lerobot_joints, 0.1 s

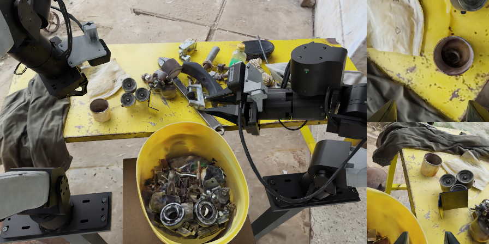R joints 53 32 20 -10 -15 -24, 128 -41 178, 34 87 -37, 93 -24 29, 23. L joints -6 62 51 -56 8 57, 240 232 146, 38 -17 -91, -85 -46 -27, 47. Camera -174 80 567, 56 -13 -82, -13 -99 6
{"right_j1.pos": 52.8, "right_j2.pos": 32.3, "right_j3.pos": 20.0, "right_j4.pos": -10.1, "right_j5.pos": -14.8, "right_j6.pos": -24.5, "right_grip.pos": 24, "left_j1.pos": -5.8, "left_j2.pos": 61.9, "left_j3.pos": 51.3, "left_j4.pos": -56.0, "left_j5.pos": 7.6, "left_j6.pos": 56.7, "left_grip.pos": 48}

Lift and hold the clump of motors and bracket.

{"right_j1.pos": 52.5, "right_j2.pos": 33.6, "right_j3.pos": 20.2, "right_j4.pos": -9.5, "right_j5.pos": -15.5, "right_j6.pos": -24.7, "right_grip.pos": 23, "left_j1.pos": -15.1, "left_j2.pos": 62.8, "left_j3.pos": 48.7, "left_j4.pos": -48.7, "left_j5.pos": 4.8, "left_j6.pos": 59.9, "left_grip.pos": 49}
